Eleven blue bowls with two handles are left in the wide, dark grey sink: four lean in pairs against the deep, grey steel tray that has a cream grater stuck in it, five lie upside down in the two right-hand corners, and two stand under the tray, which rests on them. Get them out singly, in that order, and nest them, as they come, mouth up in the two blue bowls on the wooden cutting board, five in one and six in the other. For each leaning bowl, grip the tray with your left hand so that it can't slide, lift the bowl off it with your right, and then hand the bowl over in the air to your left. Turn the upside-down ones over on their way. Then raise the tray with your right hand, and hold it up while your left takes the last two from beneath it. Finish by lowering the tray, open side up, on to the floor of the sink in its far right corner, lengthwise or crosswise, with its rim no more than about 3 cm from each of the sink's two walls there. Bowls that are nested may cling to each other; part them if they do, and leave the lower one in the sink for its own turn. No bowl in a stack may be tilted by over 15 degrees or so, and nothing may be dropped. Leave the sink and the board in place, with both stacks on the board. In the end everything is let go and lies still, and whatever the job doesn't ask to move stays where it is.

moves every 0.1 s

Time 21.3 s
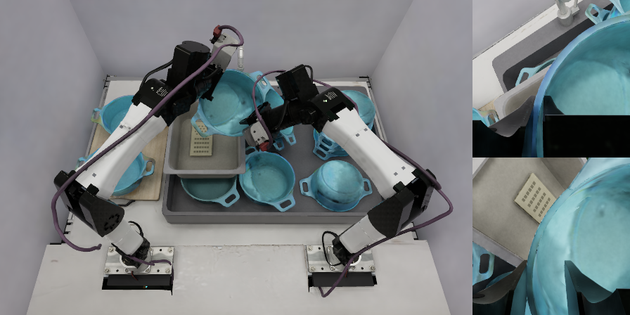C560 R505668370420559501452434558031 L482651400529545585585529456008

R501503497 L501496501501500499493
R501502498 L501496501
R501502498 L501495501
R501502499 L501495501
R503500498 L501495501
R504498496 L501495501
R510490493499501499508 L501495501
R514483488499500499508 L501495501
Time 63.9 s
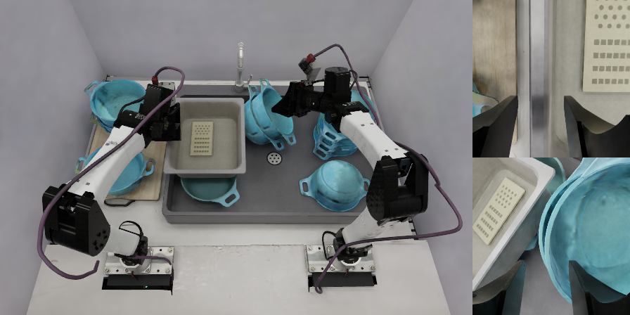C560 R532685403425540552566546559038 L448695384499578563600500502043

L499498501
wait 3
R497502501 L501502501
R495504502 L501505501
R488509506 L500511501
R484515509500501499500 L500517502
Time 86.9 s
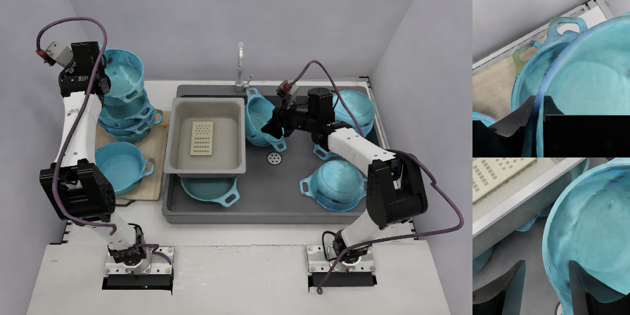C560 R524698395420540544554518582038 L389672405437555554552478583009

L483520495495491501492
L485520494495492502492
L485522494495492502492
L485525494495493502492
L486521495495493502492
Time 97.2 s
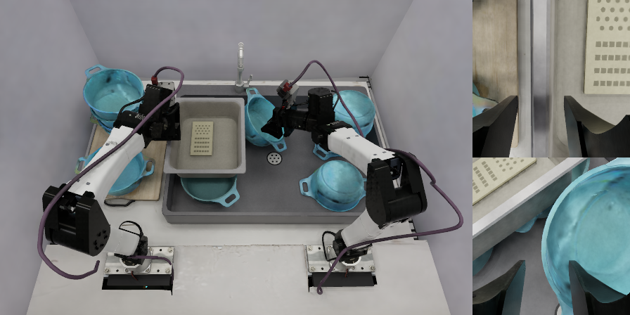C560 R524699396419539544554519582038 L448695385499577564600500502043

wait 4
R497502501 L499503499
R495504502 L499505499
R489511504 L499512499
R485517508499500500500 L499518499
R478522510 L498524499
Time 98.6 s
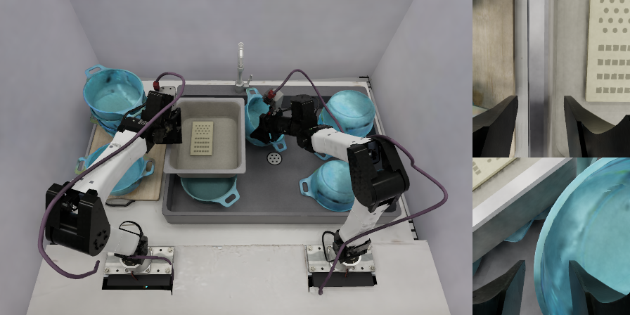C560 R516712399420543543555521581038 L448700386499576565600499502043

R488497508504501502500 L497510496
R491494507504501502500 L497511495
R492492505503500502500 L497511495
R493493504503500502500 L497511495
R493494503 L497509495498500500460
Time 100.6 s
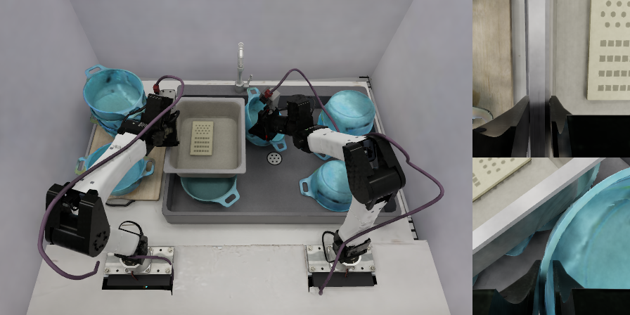C560 R513712400420540544555520581011 L448703385501577564600498501017

R502496500
R504494500
R509485499
R513477497
R518465494
R523453491
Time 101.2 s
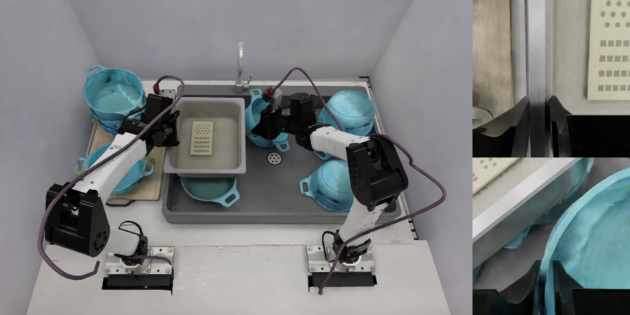C560 R516710400421544544557523579011 L448703385501577564600498501017

R517451492505498502490
R514444490508496501490
R512444487508494500490
R512452485507494500490
R513451482509491497490 L499501500500500501530
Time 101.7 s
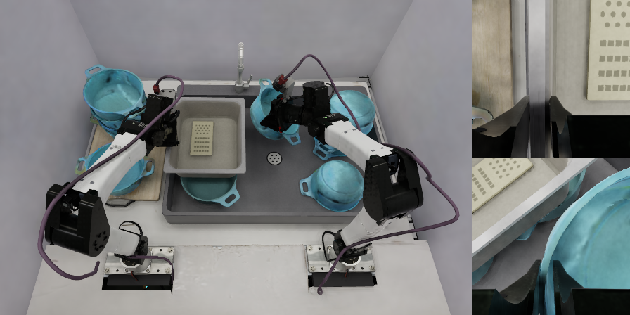C560 R522695398422543545557521580011 L448703385501577564600498501018

R513452479512489495490 L499501500500499501530
R510454476515484491490 L499500500500499501528
R507456474518481489490 L501498501
R503462473520479487490 L502489501500498498500
R501469472520479485490 L503480501501498498500
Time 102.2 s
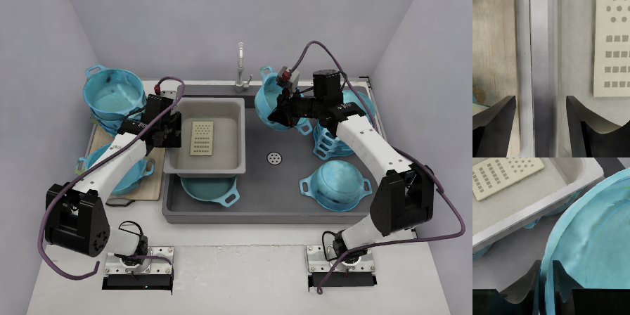C560 R526682393421546540546503589011 L447704384499578563600502499046

R498476473519479486490 L506465501502500497500
R494479473519479486490 L509450503505503497500
R493481477517482489490 L510449503506503497500
R493482480517484490490 L514449499506507497500
R494482483517485490490 L517453494505510497500
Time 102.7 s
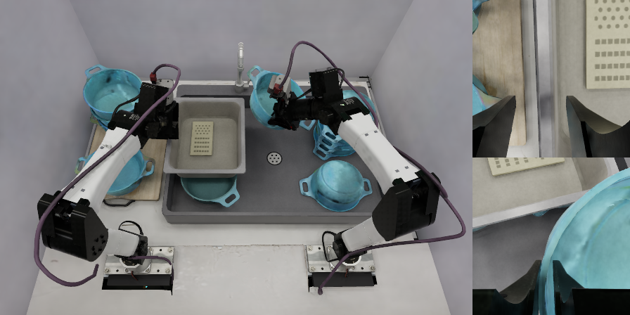C560 R525679386421553531527484595011 L447689384501575566600502497046

R493481485517485490490 L521452493505513498500
R494482489515488493490 L519462495504511497500
R494483489515488493490 L521460495505513497500
R494486489515488493490 L523460494505514497500
R491485487516487492490 L527453494506517497500
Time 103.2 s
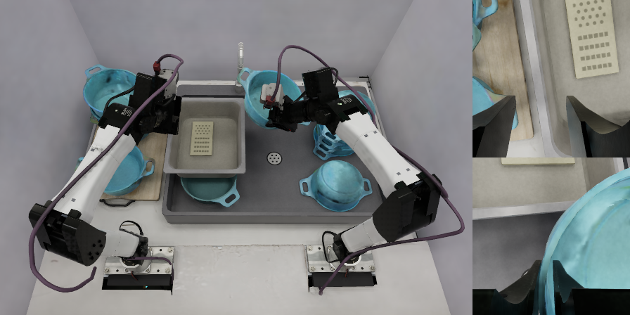C560 R522678382423558526512472595011 L451676382508572569599505483046

R492483490514489494490 L525460496506514496500
R492483490515488494490 L525459497506515496500
R492483491515488493490 L526461497506516497500
R491484490516487492490 L529456497506518497500
R488485488517485491490 L534452501508520497500
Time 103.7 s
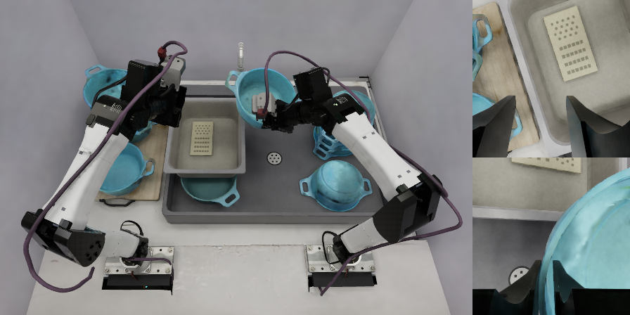C560 R519675379425561523496461592011 L457660381520565573594507467046

R487487489517484490490 L536456503507521498500
R489489491516485491490 L534465504505520498500
R488489491516484490490 L536467506505521499500
R487492492516483489490 L537466507506523499500
R489494494514485490490 L535470507506520498500
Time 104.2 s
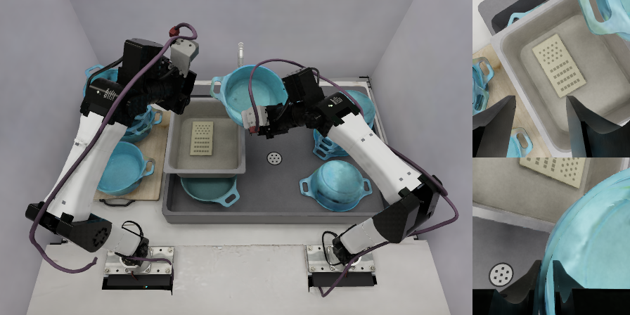C560 R514672375428566520476449582011 L465646383535558573585513449046

R487495493514484490490 L538471510507522498500
R488495493515483489490 L540472512508524499500
R490494495513486491490 L536477511507520498500
R489493495513485491490 L538481515508521498500
R492494496512487492490 L537486514507521498500
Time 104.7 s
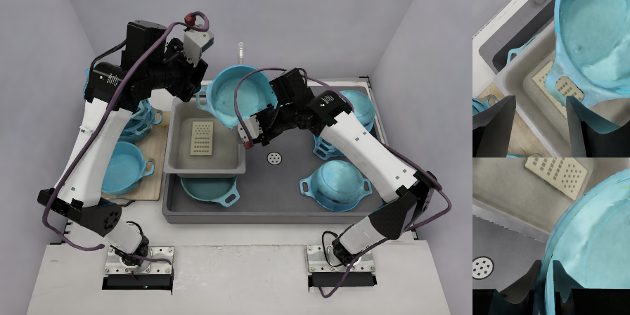C560 R510671372432571517457443570011 L473639388548554570572521434046

R493494497511488493490 L536483516508520497500
R493495496509490494490 L535485517508519496500
R495495497507492496490 L531488514507517496500
R496496498506494497490 L529487514507515495500
R496496499505495498490 L527485514508513494500
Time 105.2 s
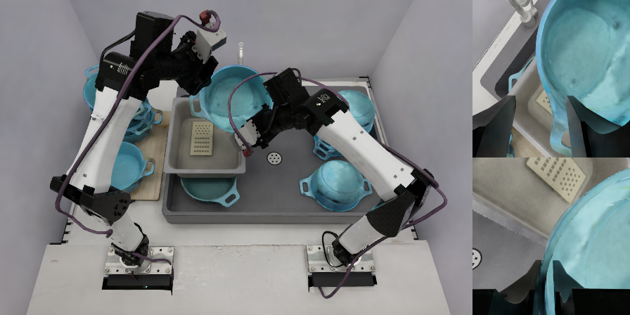C560 R508670371435574516449441562011 L480638392557552564560526425046

R496496499505495498490 L525485513508511494500
R496496499504496499490 L523485513507510494500
R496496499504496500490 L523486513507509494500
R496496499503497500490 L523488514506509494500
R496496499503497500490 L521489513505509494500
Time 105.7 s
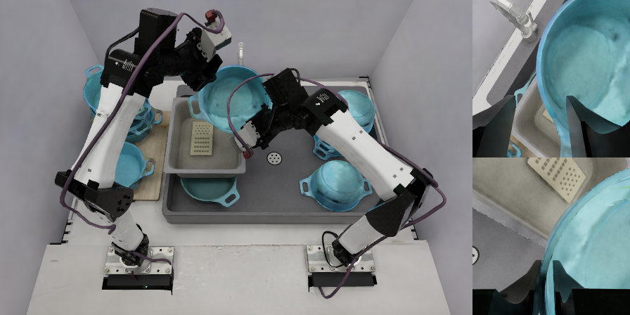C560 R508670371436575516446441560011 L484637395563549561554530421046

R497496499502497500490 L519488510504507494500
R498497500 L516487509504506494500
L514487507503504494500
L513488506503504494500
L512489506503504494500
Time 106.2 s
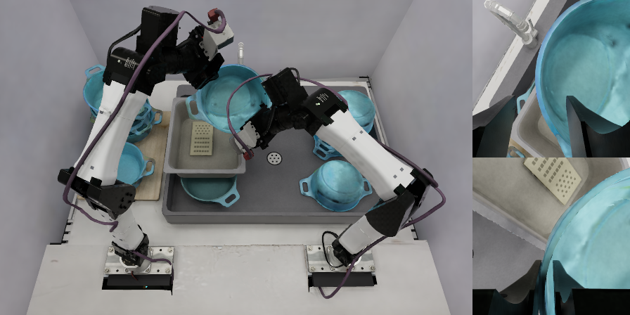C560 R507669371436575516444439557011 L485636396564547560551532420046

L512490505502504494500
L511491505502503494500
L508493504501502495500
L504496502500500497500
L501498500
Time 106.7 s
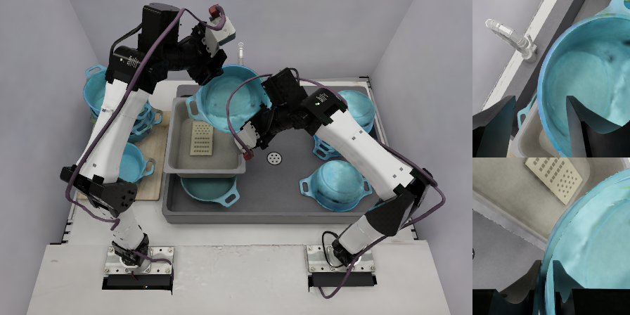C560 R507669371436575516444440557011 L488634397569543559549532419046

hold
hold
hold
hold
hold
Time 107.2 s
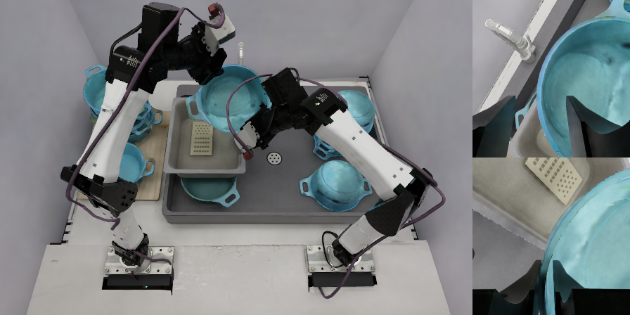C560 R507669371436575516444440557011 L488634397569542559550530419046

hold
hold
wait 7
L501504501
L502507503
L505514508500501501500
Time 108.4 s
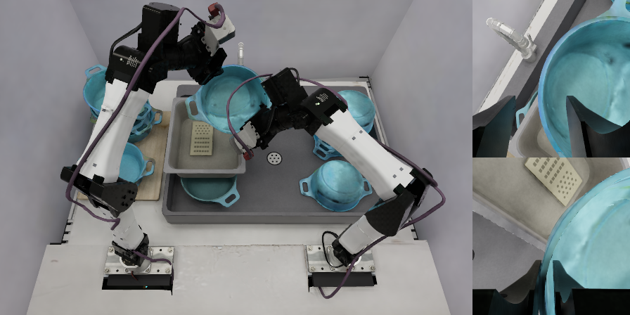C560 R507669371435575516444440557011 L488634398568543559551530419046

L508521512
L511528516
L512529519502501501500
L512523518504501500500
L511516516506501499500
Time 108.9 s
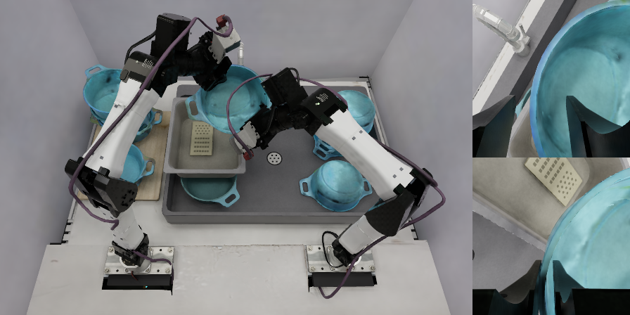C560 R507669371435575516444440557011 L490646403567547557551528418046

L509508513506501499500
L507504509506501499500
L505498506506501499500
L504499504505501499500
L503499501503502499500
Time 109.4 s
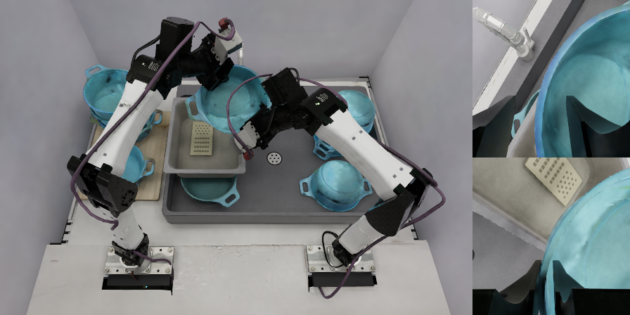C560 R507669371435575516444440557011 L491648406567545559551529419046

L503499500503502500500
L503499499503502500500
L504499498503502500500
L503499499503502500500
L502497498
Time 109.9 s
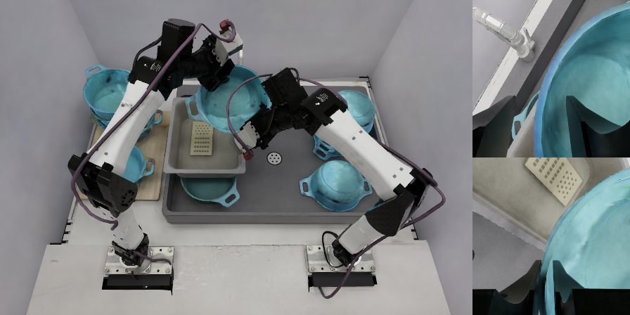C560 R507669371435575516444440557011 L492650407567545559551530419046

L501493497502501499460
L501493496502501499460
L501494496501501499465
R502502498 L498498499500500500487
R502503498 L498498499500501500487
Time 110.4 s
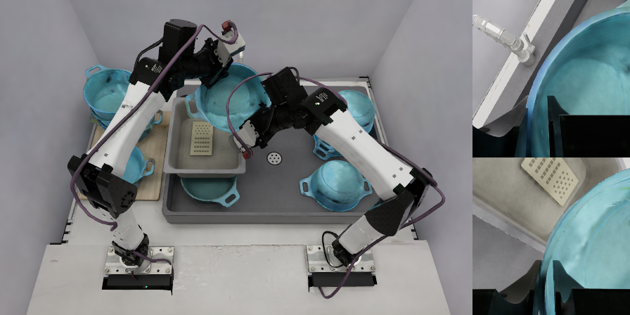C560 R507668372435574516445439557011 L493649406568544559550532419014

R502503498 L498498499500501500487
R502503498 L498498498
R502503498 L498498498
R502503498 L498498498
R502502498 L498498498
R502503498500500499521 L498498499
R502503498500501499521 L498498498
R503503499500501499519 L499498498
R503503499 L501496499500499498493
R503503499 L504494501501499498493
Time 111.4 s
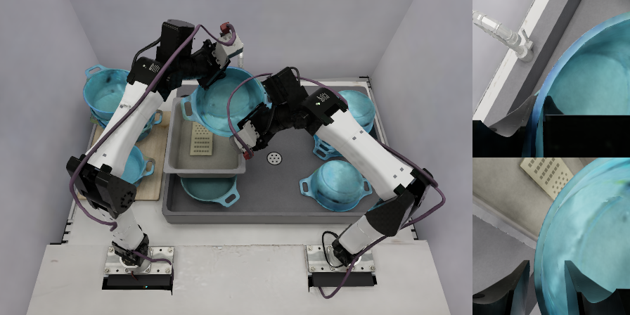C560 R507668371434574516445438556031 L492650405568546557548532418009

R502504499 L504494502501498498493
R501504500 L504495502501498498493
R500503500 L503495503501498498493
L502496504501498498493
R500499498 L502496504
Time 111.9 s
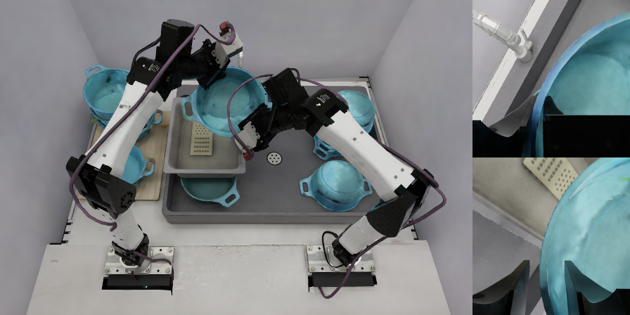C560 R508669371435574517445439557031 L492649405568545558549531418009

R501497497 L501496504
R505488492499500500490 L501497503
R508481486499500500490 L501498503
R516474481497502500492 L497498503501498500493
R523470477496504500500 L492498505501496500493
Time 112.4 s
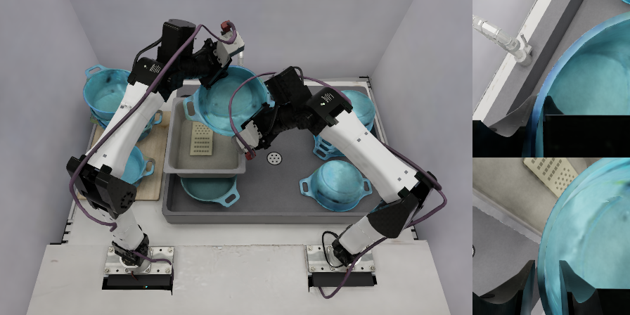C560 R509666370435574517445439557022 L493648405569544558549531418009

R531475481494510500500 L483501505499492499493
R536484486491515499500 L473503504498489498493
R541496494488520499500 L460505505496484497493
R544505500486523498500 L448509506495479496493
R534505503489519499500 L456511505494482497493
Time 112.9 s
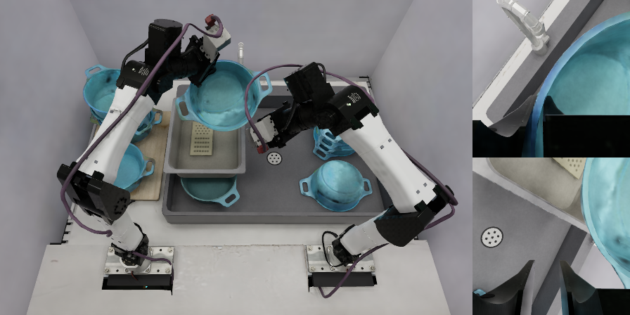C560 R521660366439576522457445571022 L483646406560541568563528427009

R532508503490519499500 L458515504493481496493
R533511503489519499500 L458517504492481496493
R530512503490517499500 L463520504492483497493
R534513506489519499500 L457519504492481496493
R535515506489519500500 L454518504492479495493
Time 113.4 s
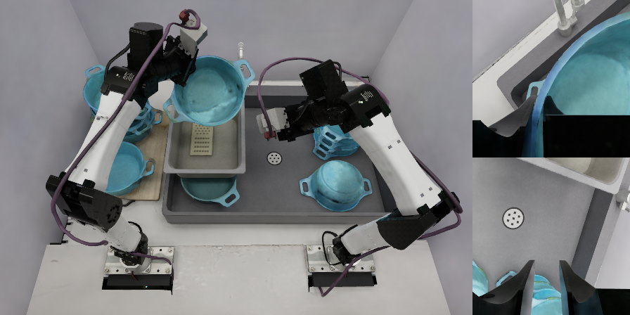C560 R532663369444578528474452584022 L469647407547541578578522442009

R530514505490516500500 L461518502493482496493
R533516506489518500500 L457518502493480496493
R532516507489518501500 L455518501493479495493
R527514505490515501500 L463518501493483496493
R530517507489517501500 L458519501493481495493
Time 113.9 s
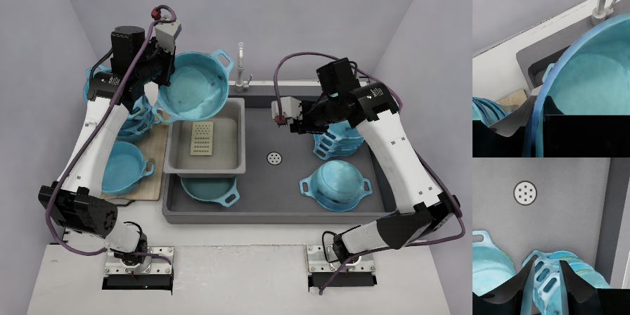C560 R545668373451581532495461592022 L454648408530542586591514461009

R530519508488518501500 L456519501493479494493
R524519506489515501500 L464520499493483495493
R527523509488517501500 L459519499493480495493
R528528511486518501500 L456519499493479494493
R523525510488515501500 L464520498493482495493
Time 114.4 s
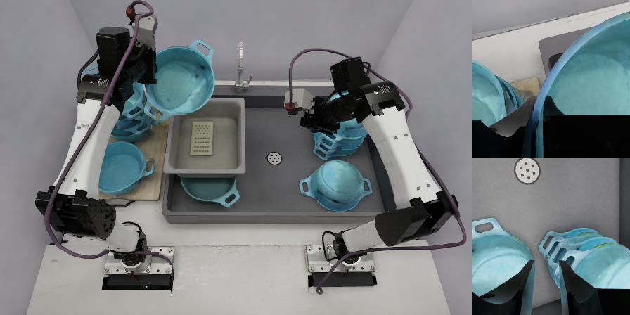C560 R555673376457584534515470594022 L441648408514542590598507481009

R525528514487517501500 L459522497493480495493
R526529515488518501500 L458523496492479494493
R520524514490515501500 L466522496492483495493
R524529517489518501500 L460522496492480495493
R524531519489519501500 L458523495492478494493
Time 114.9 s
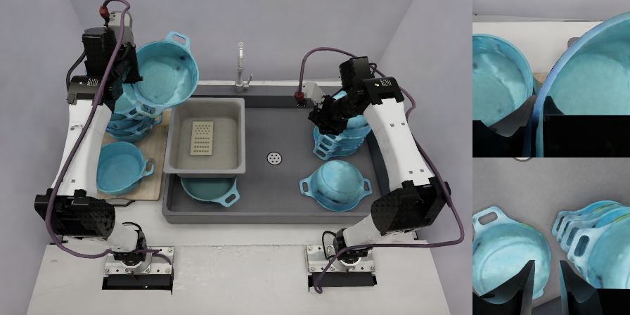C560 R564681380463588531535481592022 L428649409497543590600500503009

R520526516491516501500 L466523494492482495493
R522531518490518501500 L461524494492479494493
R522533519489519501500 L458525494492478494493
R518527516491516501500 L466525495492482494493
R519533517490516501500 L461525495492479494493
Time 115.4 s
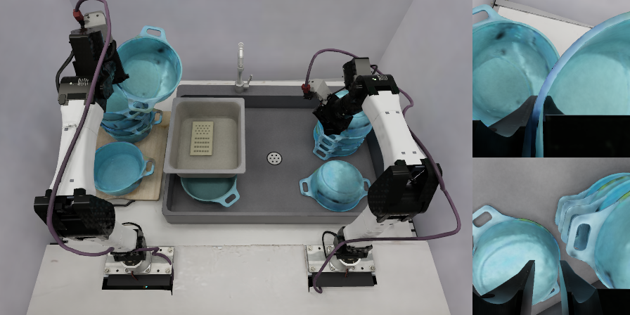C560 R571691386469591528553492584022 L416650407480544588596493526009

R518534517491516501500 L459526496491477493493
R517538517492514501500 L453526497491474492493
R517542517492512500500 L448526498492471492493
R513537514495508500500 L447525498493470492493
R510530512497505500500 L449524496493470492493
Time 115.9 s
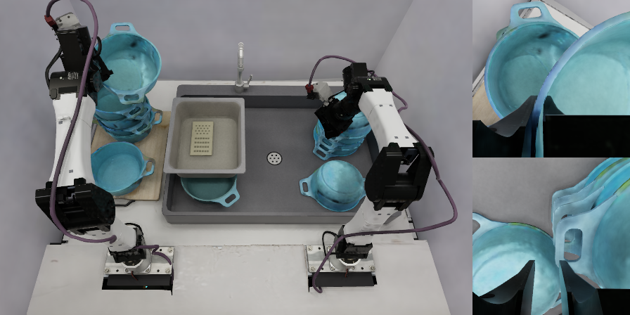C560 R576703390473593525564499577022 L400652407459548578584486553009

R508521509 L452523496494471491493
R506515508 L455524496494472492493
R505512506 L465524494493478494493
R504510504 L472528494493482495493
R504510502 L478530494493486496493
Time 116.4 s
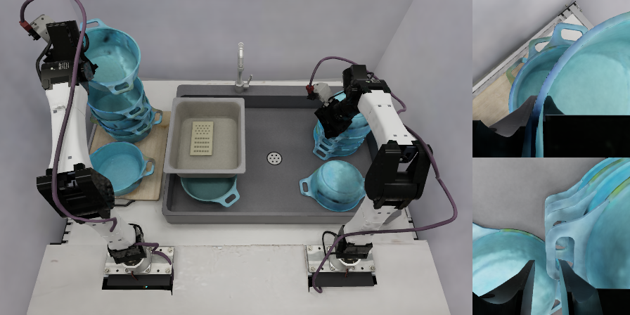C560 R577705392473593526565497576022 L388654407445551566566479572009

R504510501 L479530494493487496493
R504509501 L481529494493489497493
R502505500 L484532495492491498493
L487533495492494498493
L489535496491495498493
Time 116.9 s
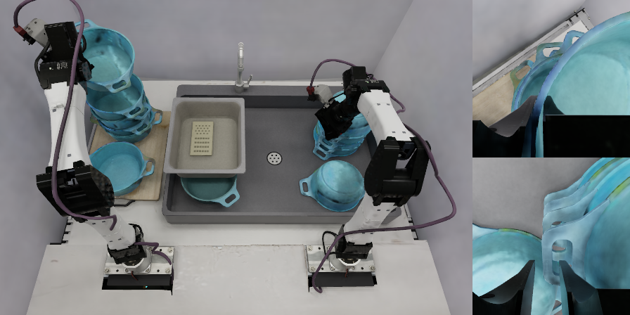C560 R578708393473593524566500575022 L385656407441552562560477577009

L490537496491495499493
L490533496492495499493
L491532497493496499493
L491529497494497499493
L491525497494497500493
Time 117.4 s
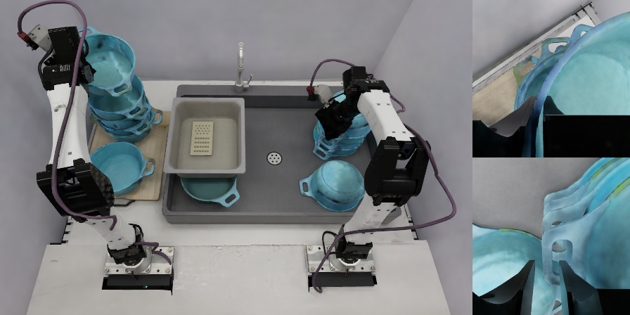C560 R578708393473593524566500575022 L385661407440554560559479578009

L491522497494497500493
L492519496495497500493
L492519496495497500493
L492519496495497500493
L493518495494497500493
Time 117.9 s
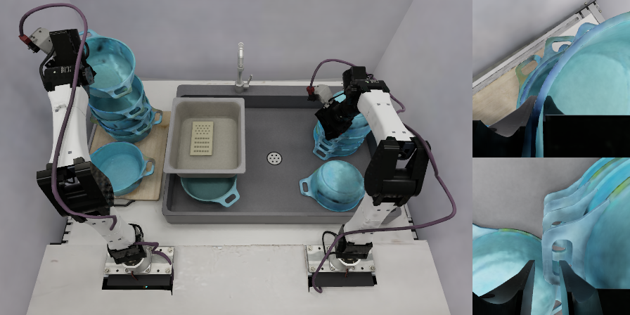C560 R578708393473593524566500575022 L384663406440555558558480579009

L494513497496498500493
L497508499497499500493
L499508500
L500507500
L501505500
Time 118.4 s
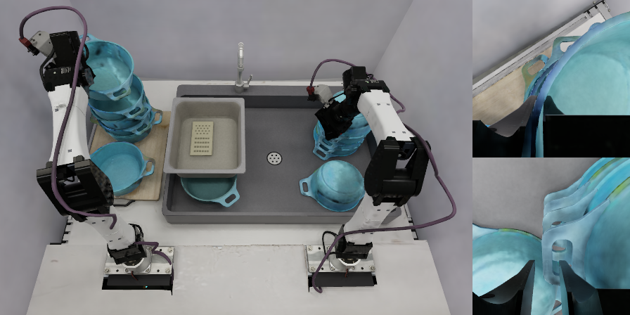C560 R578708393473593524566500575022 L382665406439556556557482580009

L501503499
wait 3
R500500500 L501503499498500498493
R500502500 L502505499496500497493
R500506500498500500500 L503512498494499494493
R500509500 L503514498493499491493
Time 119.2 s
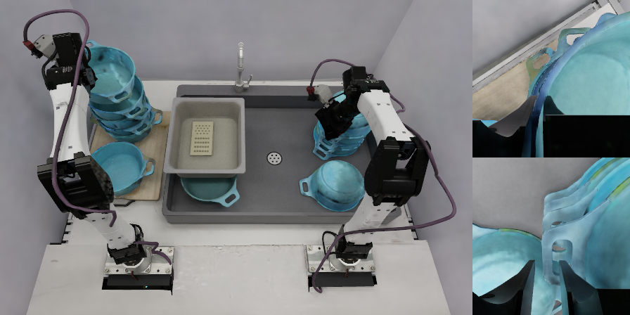C560 R578708393473593524566500575022 L383670405440561552556485582009

R500513499496500500500 L504513498494498490493
R500517499494500500500 L505511498496499490493
R500519499494500500500 L506510498498500492493
R500521499493500500500 L506509499500501494493
R500517499495500500500 L504509499500501496493
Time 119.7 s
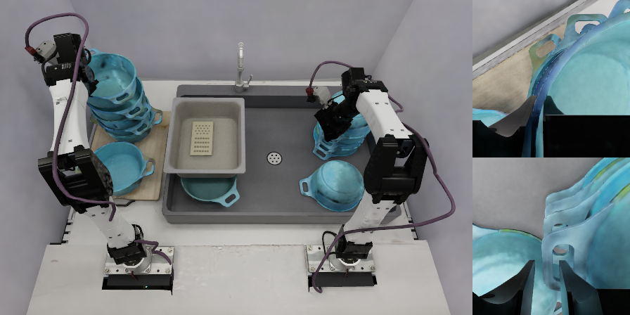C560 R578710392473594522566501575022 L383675405443567547553486584009

R500514499496500500500 L504511499500501497493
R500512499496500500500 L503511499
R500511499496500500500 L503510497
R500511499496500500500 L503506495
R500511499497500500500 L503505494
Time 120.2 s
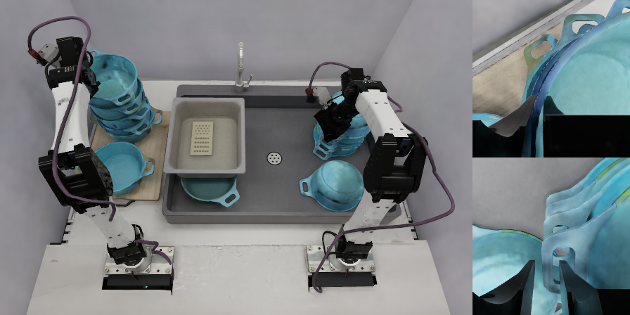C560 R578711392473594520566503575022 L383678407444567549553483583009

R500510499497500500478 L503504493
R501506500498500500478 L503504493498501498493
R500503499499500501486 L503503492498501498492
R500503498498500501488 L503503492498501498492
R499503498499500501488 L503503492498501498493
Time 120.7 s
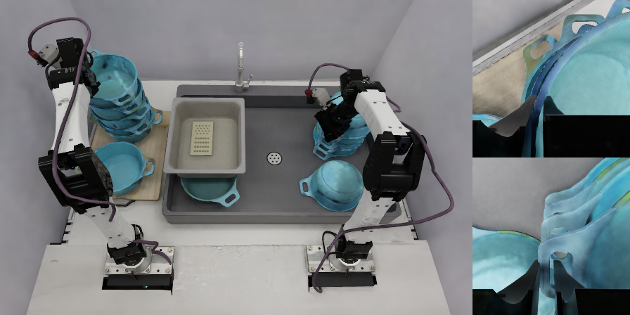C560 R578712393474594520566503575012 L383679407444567549552483583009

R498503498499500501488 L503503493497501498492
R498503498 L503502493497501499493
R499502499 L503501495
R499502498 L502498498499501500525
R499502499 L501496499500500501525
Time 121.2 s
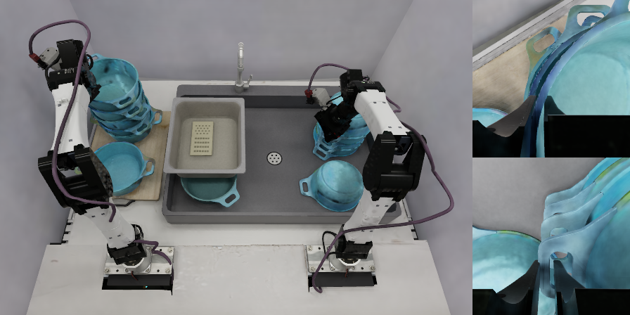C560 R578713393474594519566503575012 L384680405446569547552484584020

R498502499 L501496500500500501523
R499502499 L500495501
R499502499 L500496502
R499501499 L500496503
L499496503
R499497500 L499496503
R499494501 L499496503
